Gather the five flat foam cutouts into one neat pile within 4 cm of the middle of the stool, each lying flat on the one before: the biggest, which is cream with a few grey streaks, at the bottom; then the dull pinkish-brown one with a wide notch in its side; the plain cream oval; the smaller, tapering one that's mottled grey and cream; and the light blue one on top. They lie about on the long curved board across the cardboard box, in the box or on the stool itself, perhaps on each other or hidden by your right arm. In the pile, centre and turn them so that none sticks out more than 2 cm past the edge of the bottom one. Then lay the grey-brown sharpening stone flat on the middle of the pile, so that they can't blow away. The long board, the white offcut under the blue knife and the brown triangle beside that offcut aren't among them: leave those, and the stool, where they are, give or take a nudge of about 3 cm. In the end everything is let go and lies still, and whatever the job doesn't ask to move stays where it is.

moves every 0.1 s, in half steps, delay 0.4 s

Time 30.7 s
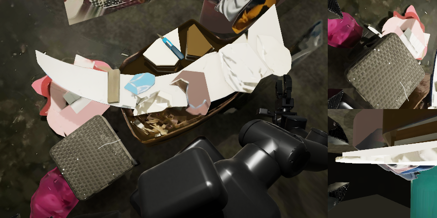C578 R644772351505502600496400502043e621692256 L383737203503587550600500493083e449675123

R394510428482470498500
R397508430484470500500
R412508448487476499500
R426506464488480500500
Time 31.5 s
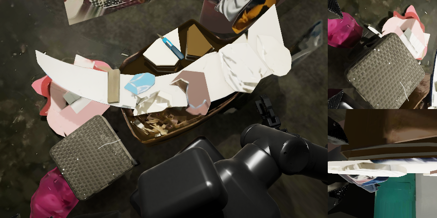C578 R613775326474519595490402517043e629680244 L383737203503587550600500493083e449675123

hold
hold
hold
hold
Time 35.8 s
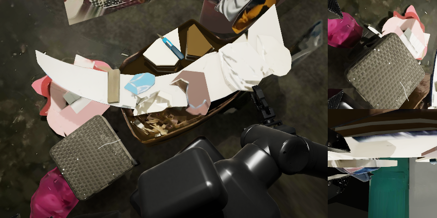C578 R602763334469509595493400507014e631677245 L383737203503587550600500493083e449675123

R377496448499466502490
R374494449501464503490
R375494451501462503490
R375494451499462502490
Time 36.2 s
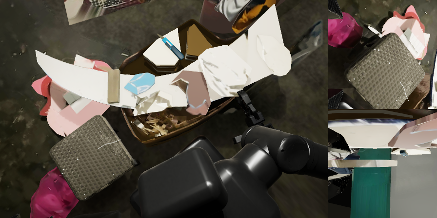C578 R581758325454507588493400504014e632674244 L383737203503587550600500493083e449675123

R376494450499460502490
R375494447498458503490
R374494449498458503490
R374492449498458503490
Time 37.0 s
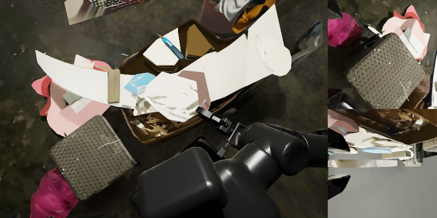C578 R532758304415509552491400503014e630680257 L383737203503587550600500493083e449675123

R376488450501458503490
R378492451501458503490
R378494451501460503490
R378494451501460503490
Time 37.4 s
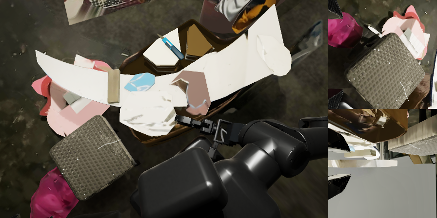C578 R508758294403510523490401501014e625687267 L383737203503587550600500493083e449675123

R380492450499462502490
R381494453500464500490
R386496456502468501490
R391496456502472501490
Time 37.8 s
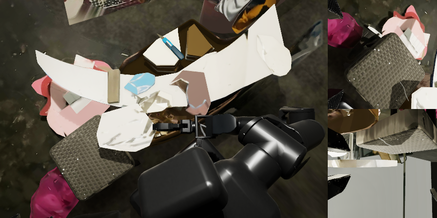C578 R483758283401510495490401499014e612696276 L383737203503587550600500493083e449675123

R402502461500476500490
R410504463500478500490
R423514469502482501490
R431518472502486501490
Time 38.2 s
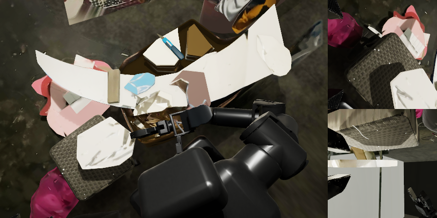C578 R460757273405510471490401497014e593706283 L383737203503587550600500493083e449675123

R457536483502492497490
R476548493503496495490
R494552499502500492490
R499544497502500492490
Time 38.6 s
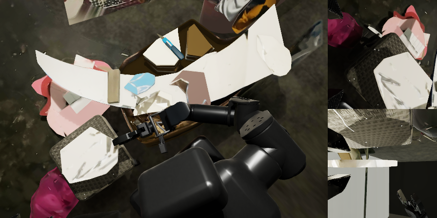C578 R443759266410510459491401496014e574710286 L383737203503587550600500493083e449675123

R500532500
R500524500502500497490
R500510500
hold
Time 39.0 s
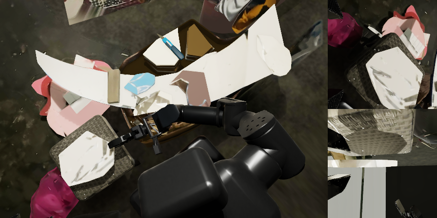C578 R438768264411514457487401494014e564711286 L383737203503587550600500493083e449675123

hold
hold
R500502500504498493517
R500506500507498485517
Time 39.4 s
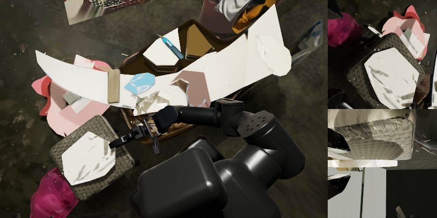C578 R438772264411517457485401493014e562711285 L383737203503587550600500493083e449675123

R500504500508500484514
R501500498508500486507
R501502498508500486500
R500502500508500484500
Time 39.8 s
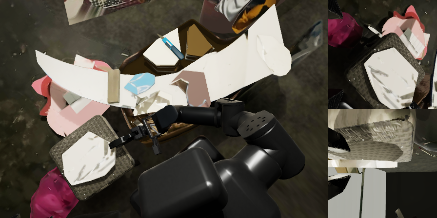C578 R438773264412521457481402491019e563711285 L383737203503587550600500493083e449675123

R500504500508500484500
R500502500508500484500
R503506502509500482500
R505506503509500482500e502494513
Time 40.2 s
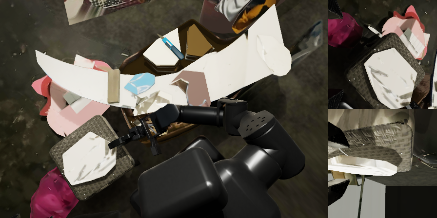C578 R438775264416534459469406485030e565711286 L383737203503587550600500493083e449675123

R536486517507500488500e538488523
R567466529507498493500
R599462537506512499500
R613458530503526507500
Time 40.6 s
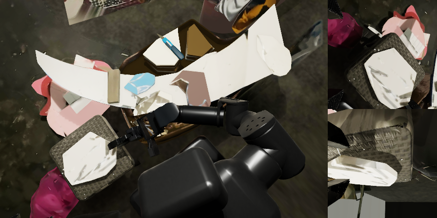C578 R439777264421548462457412480030e567710286 L383737203503587550600500493083e449675123

R630476521502536508500
R630484521503540511500
R633492525503546511500
R634498526503550511500
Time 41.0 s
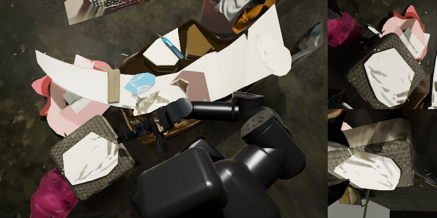C578 R453771271421553469452415478030e582706289 L383737203503587550600500493083e449675123

R635502524503554511500
R637504525503556511500
R637504525503558511500
R638506528503558511500
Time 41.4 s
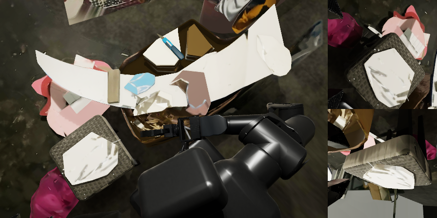C578 R478768279411546497455411490030e610697277 L383737203503587550600500493083e449675123

R639508529504556509500
R640508532504556509500
R638510531504554509500
R636510531505550508500
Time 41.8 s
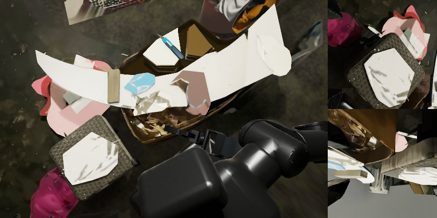C578 R505767286413536535463407505030e624689259 L383737203503587550600500493083e449675123

R633518532505546508500
R630524533505542508500
R594546530502528504500
R560560528502516501500
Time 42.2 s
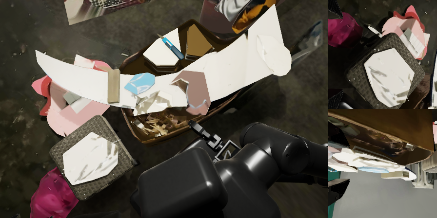C578 R532767293431527567476404514030e626684242 L383737203503587550600500493083e449675123

R517542537502508501500
R491522541
R486506527
R496502510
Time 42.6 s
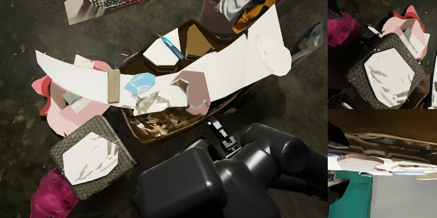C578 R554774299449523583484403517030e623684234 L383737203503587550600500493083e449675123

hold
hold
hold
hold
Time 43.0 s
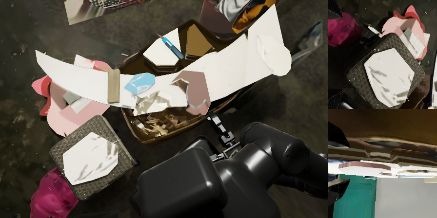C578 R553778305451522584485403517030e620689235 L383737203503587550600500493083e449675123

R497500505500500500506
R495502511500500500506
R495500511502500501505
R494500513
R493500512
R493500512
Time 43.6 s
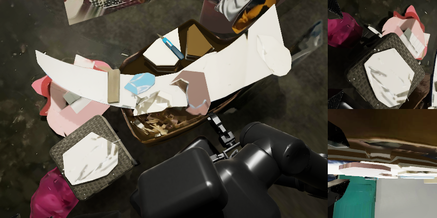C578 R553779305451522584485403517033e620689236 L383737203503587550600500493083e449675123

R493500512
R492500514
R494498510
R493498512
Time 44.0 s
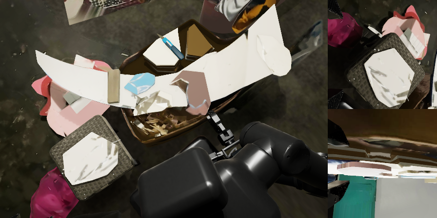C578 R553779307451522584486402517036e620690237 L383737203503587550600500493083e449675123

R492498514
R492496514
R493498512
R492498514
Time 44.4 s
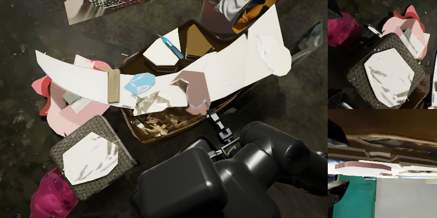C578 R552779309451522584485403517036e619691237 L383737203503587550600500493083e449675123

R493498512
R496498507
R495498504
R496498502
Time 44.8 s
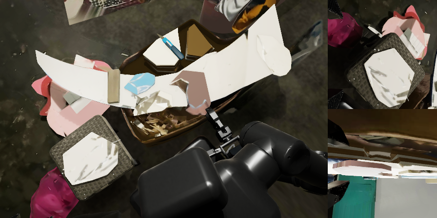C578 R550779311451522584485402517036e619691238 L383737203503587550600500493083e449675123

R496498502
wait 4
R499498502500500500464
R500498500500500500464
R500498500500500500473
R503504499498500499486
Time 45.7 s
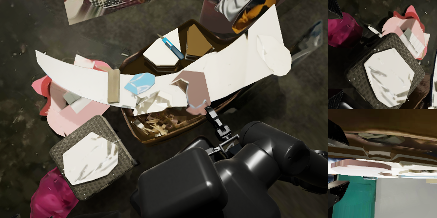C578 R550779312451522584485402517036e619692239 L383737203503587550600500493083e449675123

R504504498498500499486
R504504498498500499486
R504504498
R504504498
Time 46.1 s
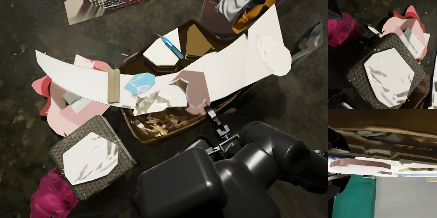C578 R549778312451521584486402516015e619692239 L383737203503587550600500493083e449675123

R504504498
R502504497
R501504498
R501504498
R503504499
R503504499
R501504498
R501504498
R501504498
R503504499
R503504499
R501504498
R501504498
R503504499
R503504499
R501504498
R501504498
R503504499
R503504499
R501504498
R501504498
R503504499
R503504499
R502488497505502503490
R502472497510502506490
R503454495515500507490
R502444497516500508488
R475426487514492508490
R447410479510486506491
R408428467506472506491
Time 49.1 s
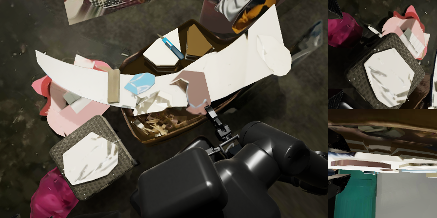C578 R550775312451516586488401512012e619691238 L383737203503587550600500493083e449675123

R382454456501462506491
R370476451498454503491
R366482451500450504491
R368488452501446503491
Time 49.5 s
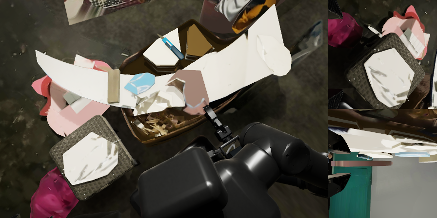C578 R543762309444508582491400504010e622687238 L383737203503587550600500493083e449675123

R369490453501444503491
R374490453501444503491
R376490454499444502491
R376490457499444502491e455532597
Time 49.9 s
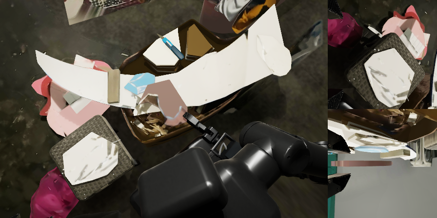C578 R518758298420509560490401503010e623689247 L383737203503587550600500493083e449675123

R376488457501444503491
R375490456502444501491
R373490455502444501491
R376490461502448504491
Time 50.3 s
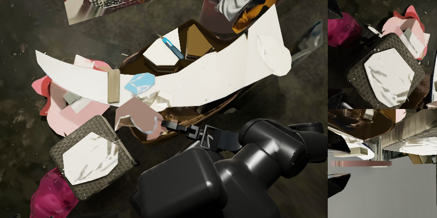C578 R493759288404511524489401502010e618694264 L383737203503587550600500493083e449675123

R378490462501452503491
R390496465502460501491
R395494468502464501491
R410502471502470501491
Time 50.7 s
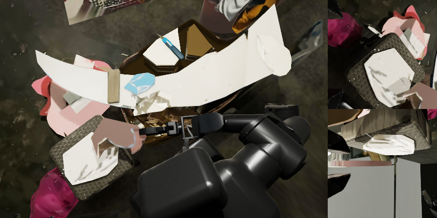C578 R469758278402512485488401498010e602702280 L383737203503587550600500493083e449675123

R416502477502476501491
R439520481502486497491
R452532487503494495491
R478542494504498493491
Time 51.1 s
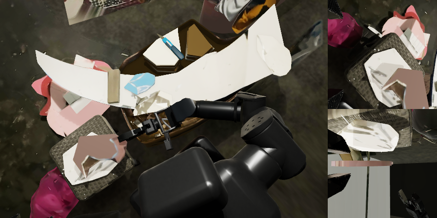C578 R448758269410512458489401495010e578707290 L383737203503587550600500493083e449675123

R490540496506498494491
R499532502505500496491
R497520501502500497491
R497508501
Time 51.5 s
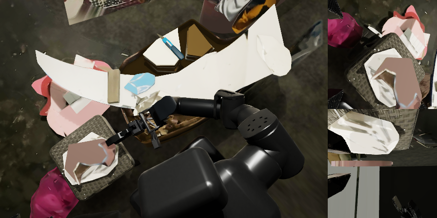C578 R437763266414515451487401493010e561708291 L383737203503587550600500493083e449675123

hold
hold
hold
R498502499505500496521
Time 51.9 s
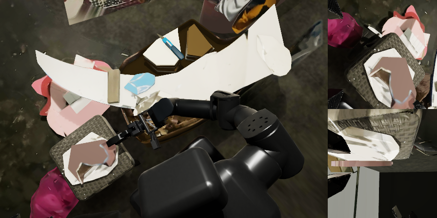C578 R436769266415520451483402491010e558708291 L383737203503587550600500493083e449675123

R498504499507500488521
R500502500508500486518
R498496499508498486508
R498498499508500486500
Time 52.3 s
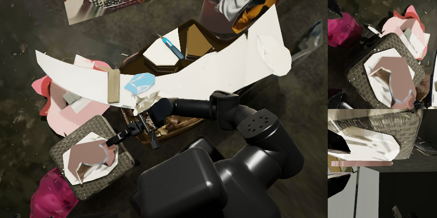C578 R436770266415521451482402490011e558708291 L383737203503587550600500493083e449675123

R498498499508500486500
R498500499508500486500
R497498501508500486500
R499500502508500486500
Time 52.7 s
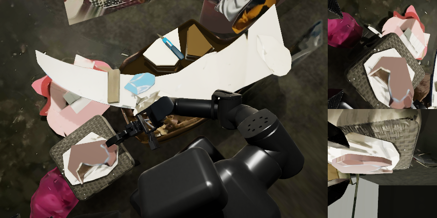C578 R436772266419534453471406483030e559708291 L383737203503587550600500493083e449675123

R502502504509500485500
R532486520508500491500
R558466536505500496500
R590460544503508499500e610478527
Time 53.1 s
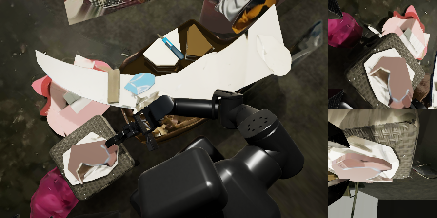C578 R437774266424546455460411477030e561707292 L383737203503587550600500493083e449675123

R600450536501514506500e632472515
R617468532501520506500
R617478532501524506500
R620490534501526506500
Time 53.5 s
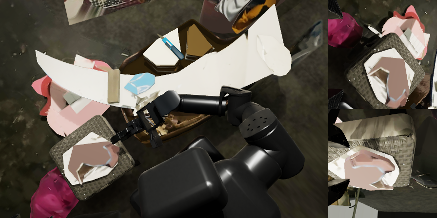C578 R445771271427554459453416473030e570706294 L383737203503587550600500493083e449675123

R620492534502526508500
R623496536503530507500
R623496536503532507500
R623496533503532507500
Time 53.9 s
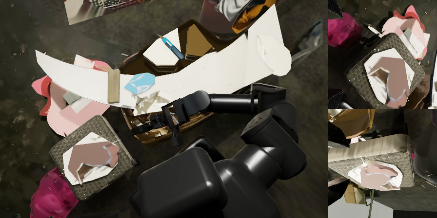C578 R468766280420552472452415479030e597698294 L383737203503587550600500493083e449675123

R625498534503532507500
R625500534501534506500
R625502537501536506500
R623500536503536507500
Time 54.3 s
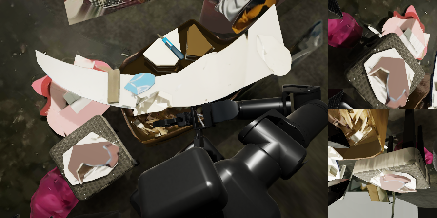C578 R493766289413548492453413487030e617684291 L383737203503587550600500493083e449675123

R625500537504536505500
R627504538504538505500
R627504538504538505500
R628504541504538505500
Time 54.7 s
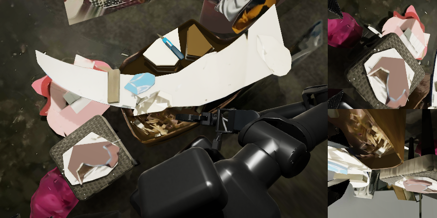C578 R517765298411543515456410497030e628671288 L383737203503587550600500493083e449675123

R627502542504538505500
R625500544506538506500
R624500543506538506500
R625500544506538506500
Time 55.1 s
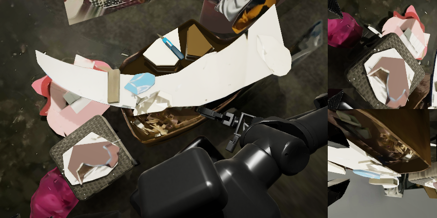C578 R542765307417538540461408506030e632664283 L383737203503587550600500493083e449675123

R624498543505536508500
R625498544503536507500
R626498547504534505500
R624498546506534506500
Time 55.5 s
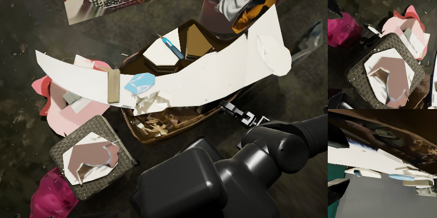C578 R567765316429533563468406513030e635662276 L383737203503587550600500493083e449675123

R624498546506534506500
R624498546506532506500
R625496549507530504500
R625498549505528503500
